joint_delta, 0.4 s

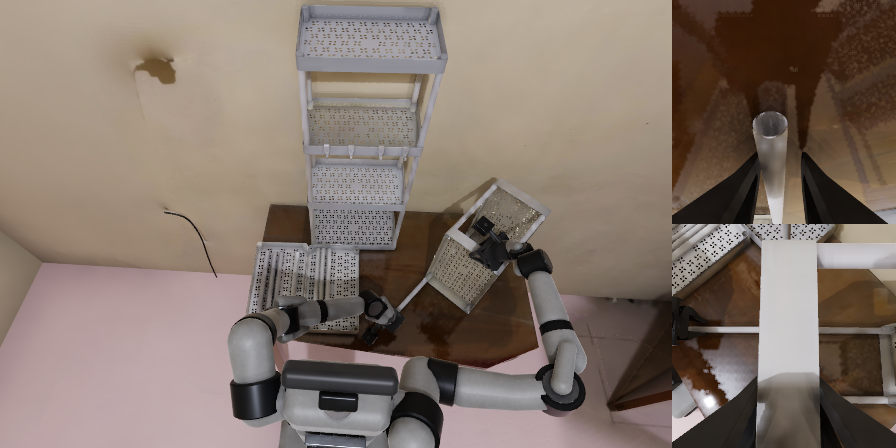R joints 39 104 57 -107 58 32 -58, 469 -378 313, 36 45 -82, 77 -64 -1, 34. L joints -27 -3 -75 -66 -116 -40 -37, 359 -159 15, 30 -21 -93, 63 78 2, 29. Camera -133 -1 1373, 53 4 -85, 8 -100 1

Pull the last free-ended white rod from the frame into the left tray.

R500500500500500500500466 L501502496498498504504501
